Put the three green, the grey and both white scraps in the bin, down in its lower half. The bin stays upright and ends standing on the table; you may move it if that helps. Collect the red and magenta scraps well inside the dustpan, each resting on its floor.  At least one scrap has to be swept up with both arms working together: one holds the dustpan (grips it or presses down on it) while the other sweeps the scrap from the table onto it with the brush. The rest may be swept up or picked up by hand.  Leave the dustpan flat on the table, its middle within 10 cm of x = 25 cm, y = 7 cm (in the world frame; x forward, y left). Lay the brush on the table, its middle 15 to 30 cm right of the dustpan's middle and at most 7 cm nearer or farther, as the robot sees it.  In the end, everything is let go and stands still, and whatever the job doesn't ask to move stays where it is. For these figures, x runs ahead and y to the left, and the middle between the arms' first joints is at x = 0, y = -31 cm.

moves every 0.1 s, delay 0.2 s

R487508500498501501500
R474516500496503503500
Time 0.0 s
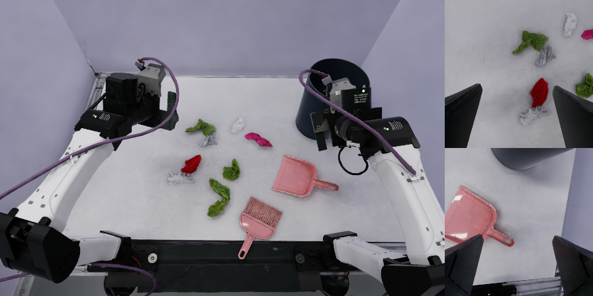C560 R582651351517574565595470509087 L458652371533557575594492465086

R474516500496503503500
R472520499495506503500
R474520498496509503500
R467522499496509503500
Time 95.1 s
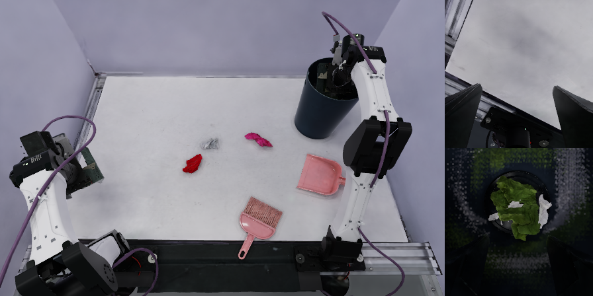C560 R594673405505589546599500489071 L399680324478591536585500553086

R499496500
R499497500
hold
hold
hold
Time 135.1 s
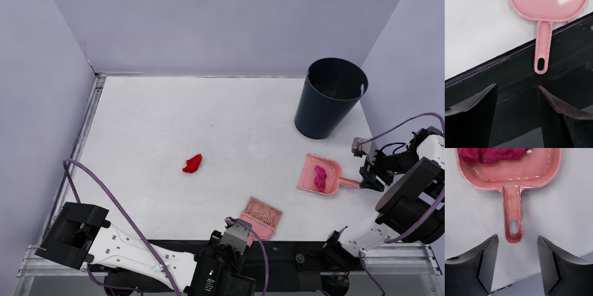C560 R613692335456587523545500589049 L507695280532572561590498456047

R494491499501496506500 L513494501509503498500
R494491499500496506500 L513493501508503498500
R494491500500497506500 L513494500508503498500
R494491500500497506500 L513494500508503499500
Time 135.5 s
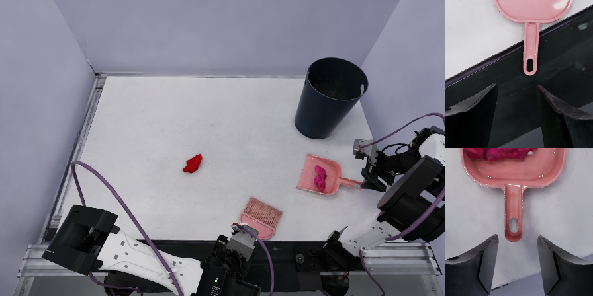C560 R613692335454586521540499591049 L510696278535570563588499453047

R493492499500498506500 L510494501507502499500
R493491499500499506500 L508493503507501499500
R492491500500500505500 L505492504506501499500
R492491500500500505500 L504492505506501499500
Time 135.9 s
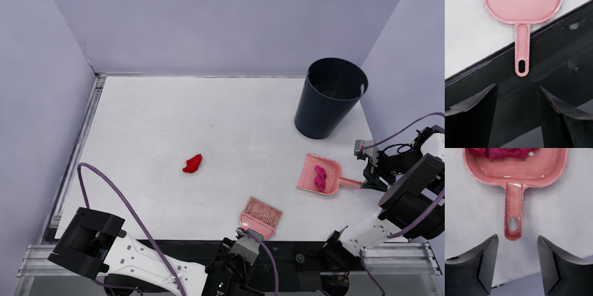C560 R614692335452586520538499593049 L512696277536568564587499451047

R493493500500501505500 L503493504505501499500
R494495499499500504500 L503493504505501499500
R496498499 L503494503504500499500
R498500499 L502495503503500500500
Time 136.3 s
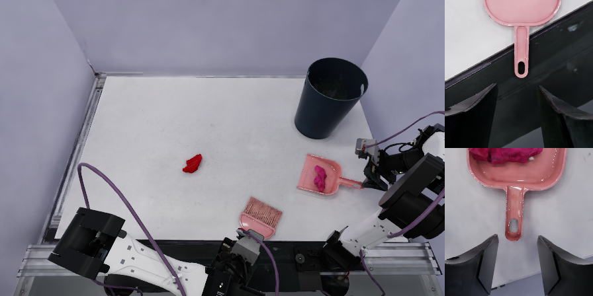C560 R612690335449584520538500593049 L513695278537567565587500451047

L501497502
L498501501
L497502501
L497503501
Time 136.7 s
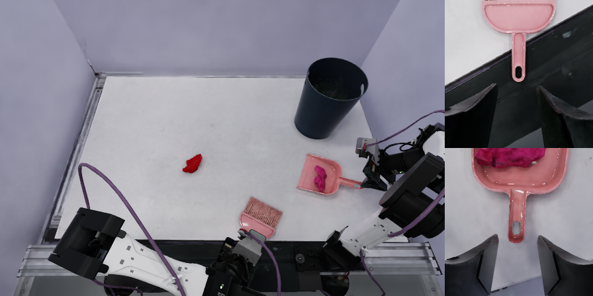C560 R612690335448583520538502593049 L514693278538564566587500451047

L498502500
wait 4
R498510500500502499500 L504508508
R495520501500504499500 L510515517
R493530501500505499500 L513522523
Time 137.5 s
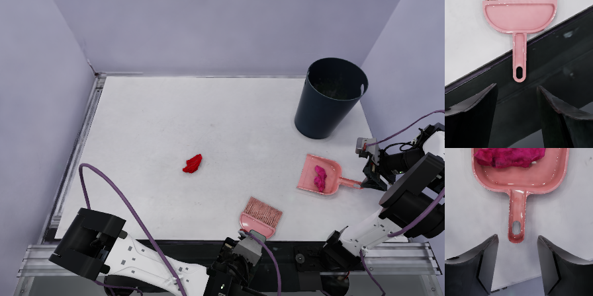C560 R612690335448583520538501593049 L514694278538564567587501450047

R493530502500505499500 L513527525
R495525506502504498500 L512527519
R498519507503504498500 L512522512498502498500
R498518506502503499500 L510520505497502498500
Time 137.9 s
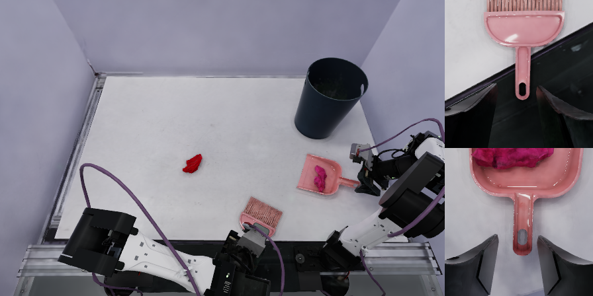C560 R610698334449583520540503591049 L517700286535564569587504452047

R498516505502503499500 L506518502497502498500
R498514504 L503518500497501498500
R497514503 L501518500497501499500
R497513502 L501517500496500499500
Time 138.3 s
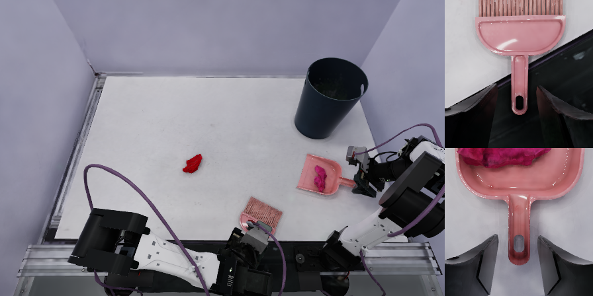C560 R610702335450584522542501591049 L519704287537563568587503450047

R496513502 L501516501496500499500
R495513501 L500516501497500499500
R495511501 L499515501497500499500
R495508501 L499512501497500499500
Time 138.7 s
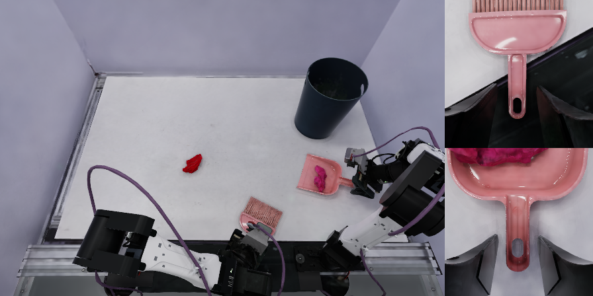C560 R610705335451584523542500591049 L520707287537563568587503450047

R495506501 L499509501497500499500
R495505501 L498508501497500500500
R494505500 L497508501497500500500
R494504500499501502460 L497508501497500500460
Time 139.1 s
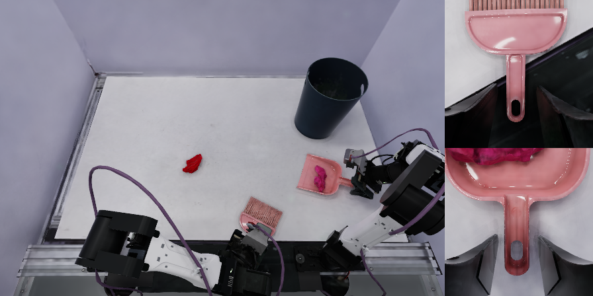C560 R611706335451584523543499591049 L520708287538563568587502450047

R495504500499501502460 L496508501497500500460
R498502501499501501463 L495507500498500502465
R499501500500501500476 L494507499498501503478
R500501499499500500476 L493507499498501503478
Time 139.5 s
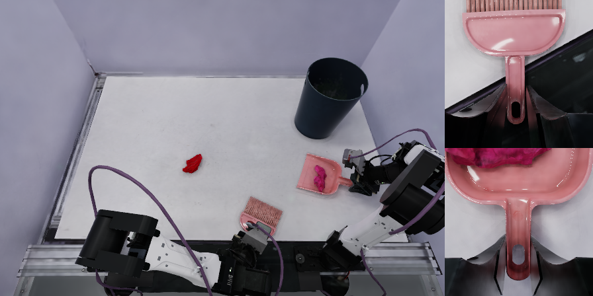C560 R609707335450583524543501590025 L521708288539562568587499450023

R500501499499500500476 L493507499498501503478
L493507499498501504490
L493507499498501504490
L493507499498500504490
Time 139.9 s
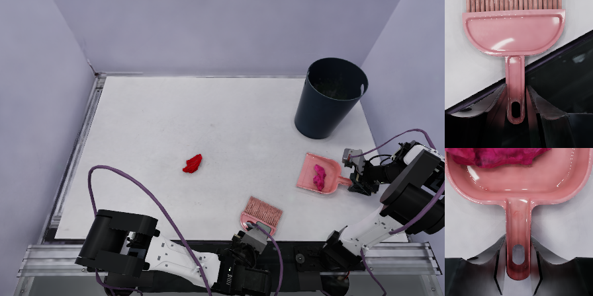C560 R609707336450583524544501590025 L521708288540562568587499450023

L493507499498500504490
L493507499498500504490
L493507499498500504490
L493507499498500504490
L493507499498500504490
L493507499498500504490
L493507499498500504490
L493507499498500504490
L494492499498500503490
L496477500499500502490
L497473500
L495462507499503503490
L494453515499506503490
L495447520500508502490
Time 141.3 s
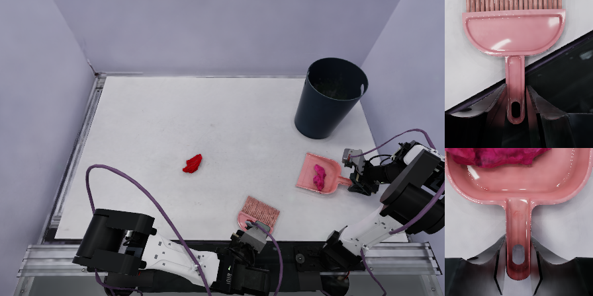C560 R609707336450583524544501590025 L518707288536565567586504449023

L490454527500511504490
L484468529501515508490
L483482526501515509490
L478491527502517512490
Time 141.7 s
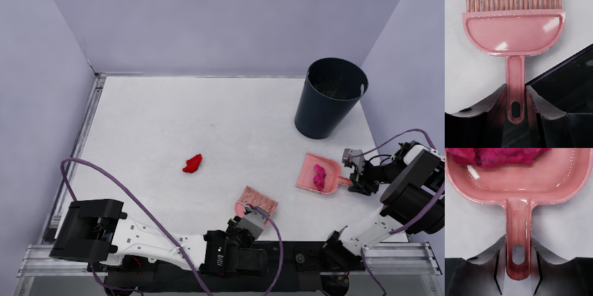C560 R609707335450583524544501590025 L514696296538568563582506444023

L481491526502519511490
L487488524502517508490
L488485527503518506490
L489485528504519506490
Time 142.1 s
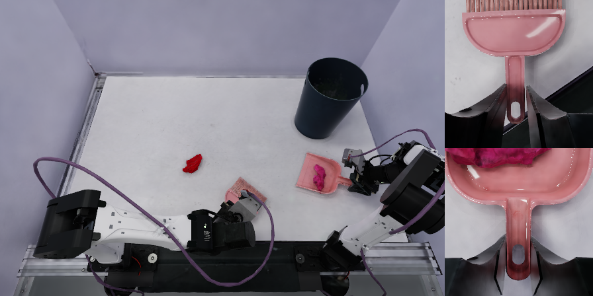C560 R609707335450583524544501590025 L504697306532575557572520434023

L490486526504517505490
R501486499500500501490 L489486528506518506490
R500473499501500502490 L488487530507519507490
R500467499 L488489527506518507490
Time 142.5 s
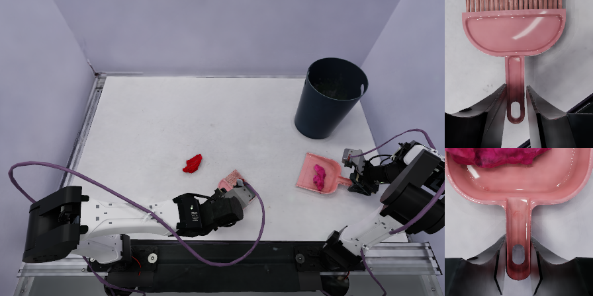C560 R609707335450583524544501590025 L497697315532578554560527425023

R488463502503499503490 L483488529506518507490
R474462502503499503490 L481488529506519507490
R463461503504498503490 L479487530506519507490
R455468505505498502490 L477485531504519507490
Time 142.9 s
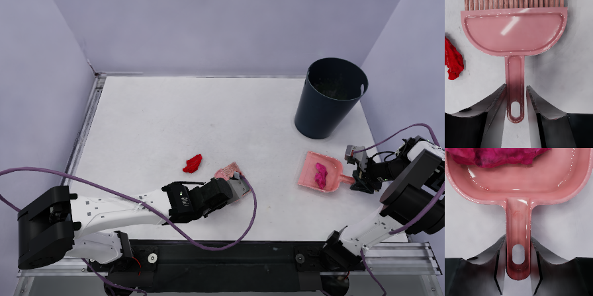C560 R607701335448583521543504590025 L490696324533579552546534418023

R451478505504500503490 L478483530503520507490
R447488503503501505490 L477482529502520507490
R460492505504502504490 L484483520501518505490
R463492510505503504490 L485479518499518504490
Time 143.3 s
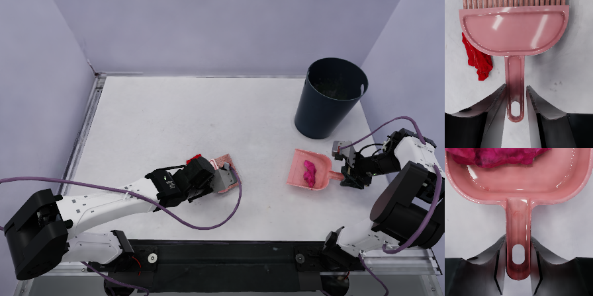C560 R593696335448584516536505593025 L480695335532582548533538413023

R463491513506503503490 L484474519498518504490
R455492514507502503490 L478471524496517504490
R463491512507502503490 L486473520498514502490
R463491513507503504490 L487473518496515502490
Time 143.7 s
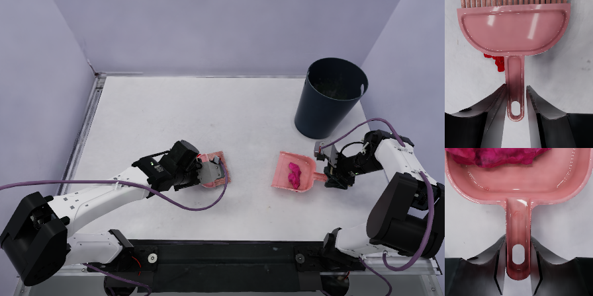C560 R581696335447584513534506594025 L470692341531586541520536409023

R462491515507503504490 L486474515493516502490
R454492514507501504490 L481471518490516503490
R463491513507502504490 L484473516493513501490
R465491514507503503490 L484474513492514502490
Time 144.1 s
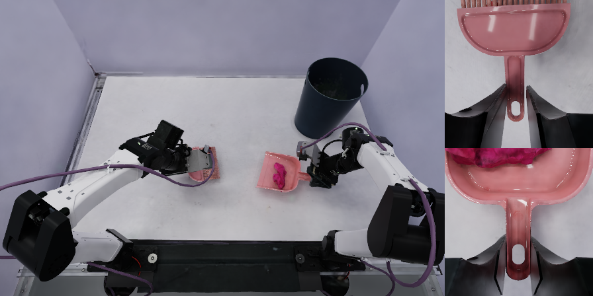C560 R569697336447584511531507595025 L462687348530590532511530405023

R464491516507503503490 L483476510490515503490
R456492515507501502490 L478472514489515504490
R465492515507502502490 L482476512492512502490
R466493516507503502490 L481476508491512503490
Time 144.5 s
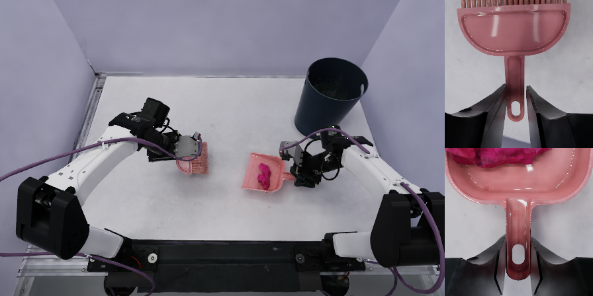C560 R556697336446584510528507596025 L454682355527594521500521402023

R465493517507503502490 L480476506489513503490
R457494517507501503490 L476472512488513504490
R464494517507501503490 L479477509491511503490
R465497522507503501490 L478478505490511504490
